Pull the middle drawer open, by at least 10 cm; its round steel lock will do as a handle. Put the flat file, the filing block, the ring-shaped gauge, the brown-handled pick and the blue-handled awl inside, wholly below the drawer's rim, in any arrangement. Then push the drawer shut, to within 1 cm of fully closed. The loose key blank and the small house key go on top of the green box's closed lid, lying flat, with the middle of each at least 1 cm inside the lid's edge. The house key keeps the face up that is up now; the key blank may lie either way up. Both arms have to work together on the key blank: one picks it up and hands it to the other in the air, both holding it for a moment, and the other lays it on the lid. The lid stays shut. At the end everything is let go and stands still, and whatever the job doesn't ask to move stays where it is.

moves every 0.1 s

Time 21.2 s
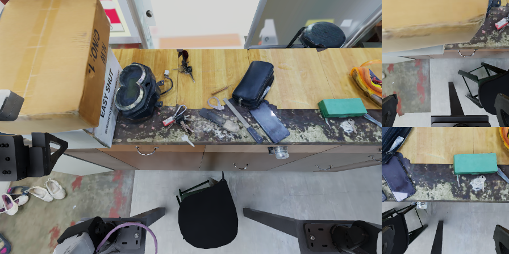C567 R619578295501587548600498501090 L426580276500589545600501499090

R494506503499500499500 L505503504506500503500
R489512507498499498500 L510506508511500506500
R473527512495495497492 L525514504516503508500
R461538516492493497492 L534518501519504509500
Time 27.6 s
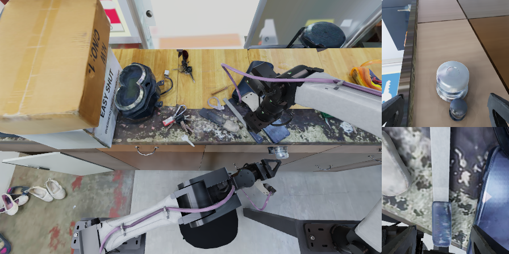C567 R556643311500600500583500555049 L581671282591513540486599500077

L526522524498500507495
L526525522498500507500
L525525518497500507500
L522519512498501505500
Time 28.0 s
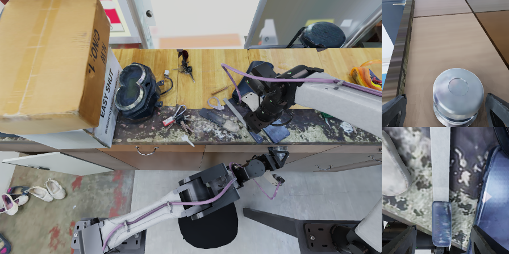C567 R556643311500600499583500555049 L593673291590512541487599500072

L519513508499501503500
L510511503499501504500
L503511501499500504500
L499511499499500504460
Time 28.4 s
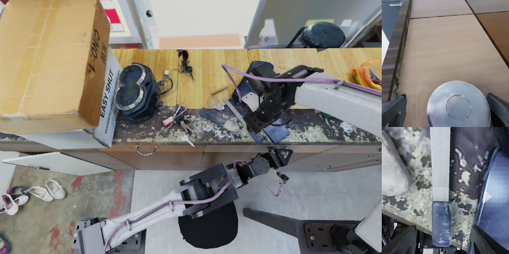C567 R556643311501600499583500555049 L596674293591512540487599500072

L499509500499500503460
L500502500501500501478
L501499500501500500482
L501499500501500500482
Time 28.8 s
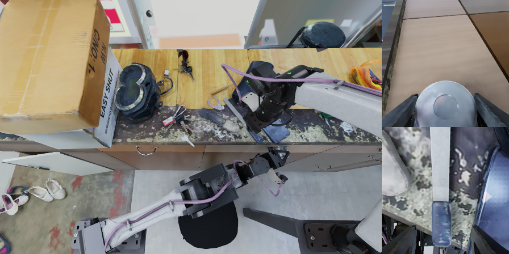C567 R556643311501600499583500555049 L596676292590515540484599499049

L501500500501500500482
L501500492
L501499484
L500500468
L499500454
L499500435
L499499425
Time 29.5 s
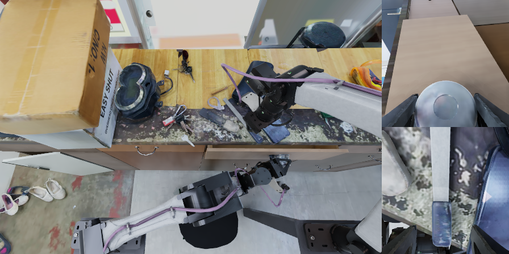C567 R556643311501600499583500555049 L596676282590515541484599499049

L499499421
L499499419
L499499418
L499499417
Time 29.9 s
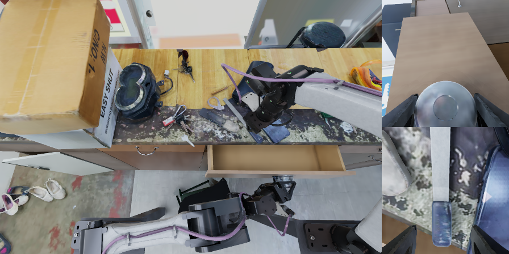C567 R556643311501600499583500555049 L596676261589514543485599499049

L499499420
L500499423
L500499436500503502490
L500499447500504502490
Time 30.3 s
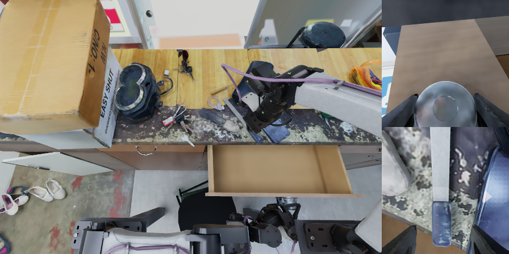C567 R556643311501600499583500555049 L596676244589513544486599500049

L500499463500504502490
L501499476500504502490
L501499483500504502490
L501499484500504502490
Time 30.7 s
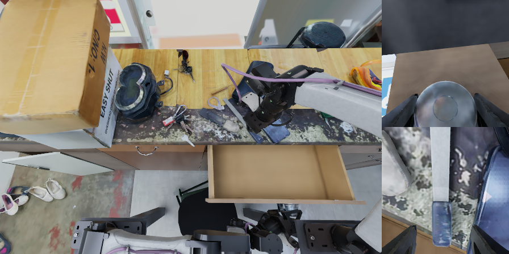C567 R556643311501600499583500555049 L595676239589513544486599500049

L501499484500504502490
L501499484500504502490
L501499484500504502490
L501499484500504502490
L501499485500504502490
R499506500501500500500 L501499485500504502490
R497512499502501501500 L501499486500504502490
R498518497501501500500 L501499486500504502490
R499519498 L501499486500503502490
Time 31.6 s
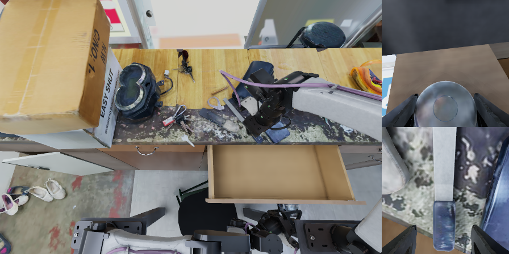C567 R557647308501600498583500556049 L595676239589513544486599500049

R498517503 L501499486500503502490
R498516505 L501499486500504502490
R497515507502501501500 L501499486500504502490
R498516506 L501499486500503502490
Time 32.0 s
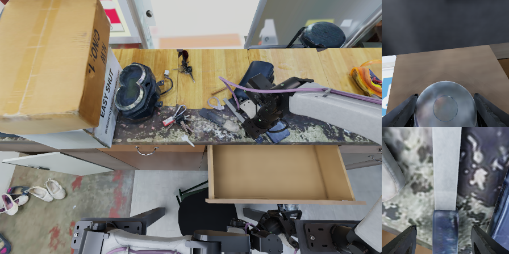C567 R557651308501600499583500556049 L595676239589513544486599500049

R500517503500501500500 L501499486500503502490
R501517500499501499500 L501499486500503502490
R501514501 L501499487500503502490
R501514500 L501499487500503502490
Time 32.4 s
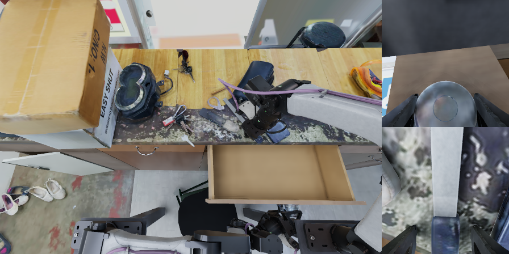C567 R557653308501600498583500556049 L595676239589513544486599500049

R502513499499501499460 L501499487500503502490
R502513499499501499460 L501499487500503502490
R501513498498501500471 L501499487500503502490
R501513498498501499477 L501499488500503502490
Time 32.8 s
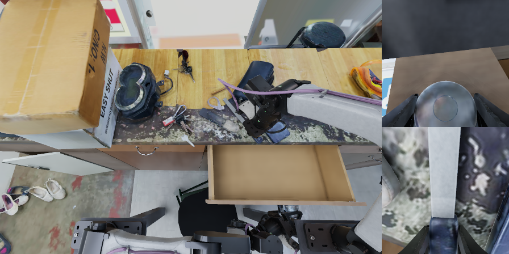C567 R556653308501600499583499556023 L595676238589513544486599500049

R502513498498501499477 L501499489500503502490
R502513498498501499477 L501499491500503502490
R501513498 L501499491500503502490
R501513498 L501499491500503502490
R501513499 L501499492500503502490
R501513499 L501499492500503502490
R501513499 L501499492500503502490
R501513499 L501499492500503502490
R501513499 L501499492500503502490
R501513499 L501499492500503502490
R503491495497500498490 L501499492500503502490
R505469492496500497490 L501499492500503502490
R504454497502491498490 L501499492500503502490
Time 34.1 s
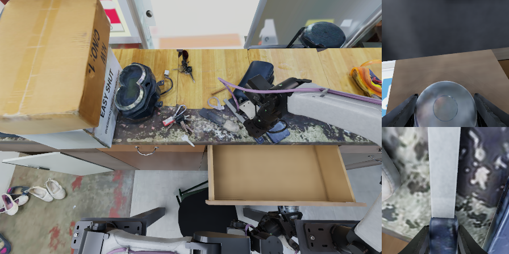C567 R557651307503600496582500557023 L595676237589513543486599500049

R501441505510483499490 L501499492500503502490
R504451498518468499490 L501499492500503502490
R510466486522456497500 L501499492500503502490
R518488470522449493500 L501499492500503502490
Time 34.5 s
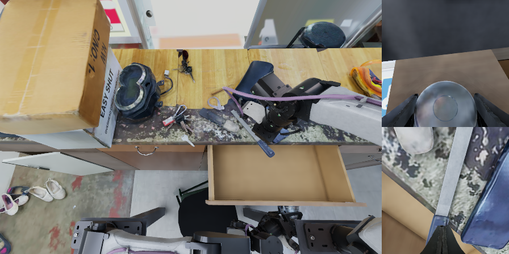C567 R558639303502600507566493574000 L595676237589513543486599500049

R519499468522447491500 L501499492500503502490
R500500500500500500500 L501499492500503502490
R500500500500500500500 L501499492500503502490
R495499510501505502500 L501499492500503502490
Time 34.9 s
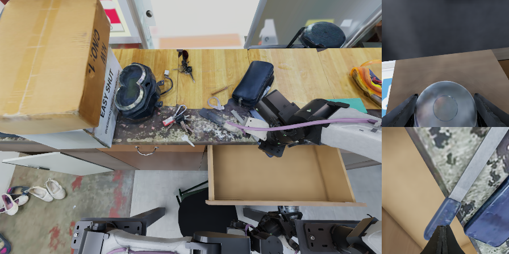C567 R562642294505599512543487589000 L595676237589513543486599500049

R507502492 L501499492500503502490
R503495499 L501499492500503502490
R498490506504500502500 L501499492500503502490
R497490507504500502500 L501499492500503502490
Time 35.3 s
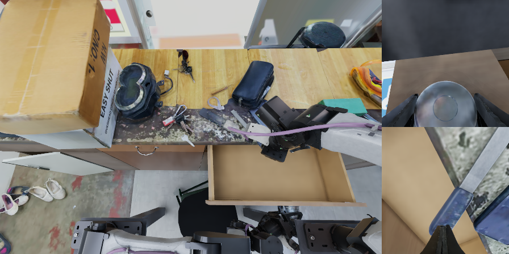C567 R564644291507599509543489590000 L595676237589513543486599500049

R498491507504500502500 L501499492500503502490
R498490507504501502500 L501499492500503502490
R496491508502510503540 L501499492500503502490
R495491510499519504540 L501499492500503502490
R491492519497530506527 L501499492500503502490
R488495526495538506500 L501499492500503502490
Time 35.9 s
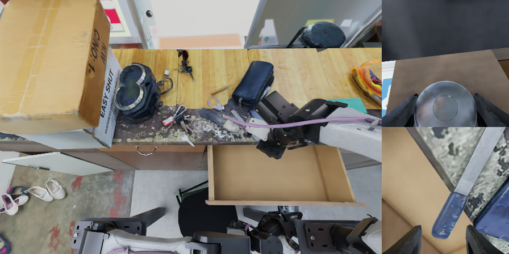C567 R562642294505600507556491582040 L595676237589513543486599500049

R490499528494537505500 L501499492500503502490
R492500526495533505500 L501499492500503502490
R494499520497524504500 L501499492500503502490
R496498517498517503500 L501499492500503502490
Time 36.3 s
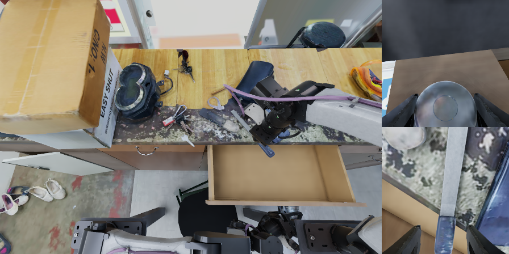C567 R559643301502600501577497564041 L595676237589513543486599500049

R498498511499511502500 L501499492500503502490
R499498508500507501500 L501499492500503502490
R500498505500505501500 L501499492500503502490
R500497506501504501500 L501499492500503502490
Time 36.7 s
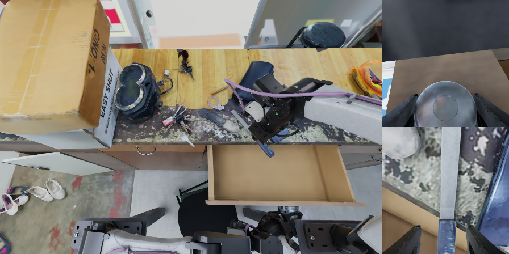C567 R559643302502600500580498560041 L595676237589513543486599500049

R500497506501503501500 L501499492500503502490
R500498506501503501500 L501499492500503502490
R500498507501503501500 L501499492500503502490
R500498506501503501500 L501499492500503502490
R500498507501503501500 L501499492500503502490
R500498507501503501500 L501499492500503502490
R500497507501503501500 L501499492500502502490
R501498507501503501500 L501499492500503502490
R501498507501503500500 L501499492500502502490
R500497507501503501500 L501499492500503502490
R500498507501503500500 L501499492500502502490
R500498508502503501500 L501499492500502502490
R500498508502503501500 L501499492500502502490
R500498508502503501500 L501499492500502502490
R500498508502503501500 L501499492500502502490
R500498507502503501500 L501499492500502502490
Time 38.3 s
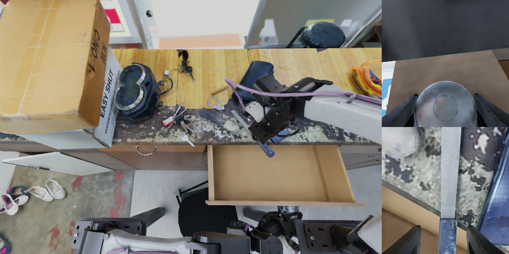C567 R559643302502600500581499559041 L595676237589513543486599500049

R500498507 L501499493500502502490
R499498506 L501499493
R499498506 L501499492500502502490
R499498505 L501499493500502502490
R499498505 L501499493
R495504513 L501499493500502502490
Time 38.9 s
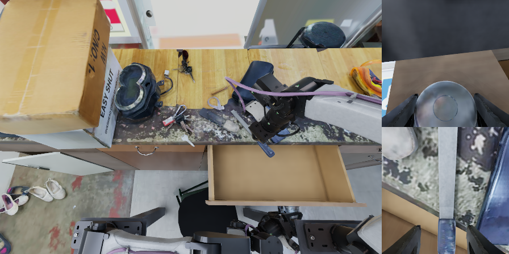C567 R559643302502600500582499558041 L595676237589513543486599500049

R491510521503502502500 L501499493
R493519518502502502500 L501499493
R499524509500502500500 L501499493500502502490
R501521503 L501499493
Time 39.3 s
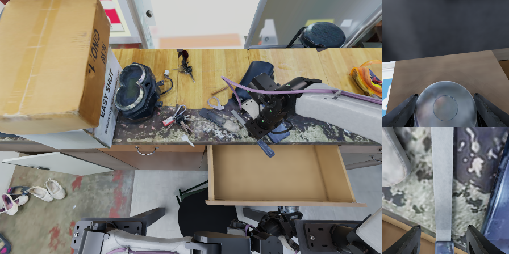C567 R557648306501600501582499557041 L595676237589513543486599500049

R501519500 L501499493500502502490
R502518499 L501499493
R502517498499501500500 L501499493
R502513498 L501499493
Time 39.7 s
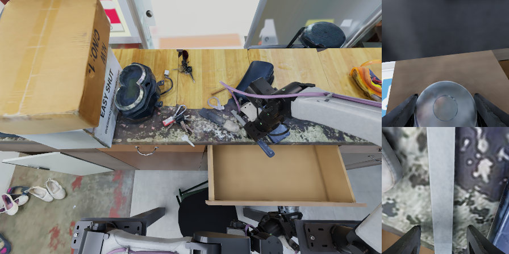C567 R557652306501600500582499557041 L595676237589513543486599500049

R502509499 L501499493
R502506499500501500460 L501499493
R502505499500501499460 L501499493
R502505499499501499481 L501499493
